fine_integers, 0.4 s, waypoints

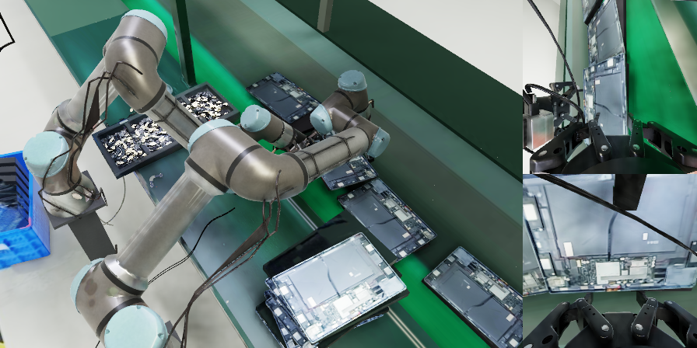R 871 -80 30, 23 -18 -95, 28 95 -12, 87. L 717 -26 49, 65 -27 -71, -71 13 -69, 57. Camera 34 -684 1096, 36 52 -77, 83 -56 1
87062,-8001,3003,3887,28456,-2224,8696,71745,-2636,4914,-16111,20464,-9335,5719

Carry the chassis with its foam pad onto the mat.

83950,-8827,3589,4038,28436,-1233,8704,68866,-3723,6059,-15655,20286,-8792,5708
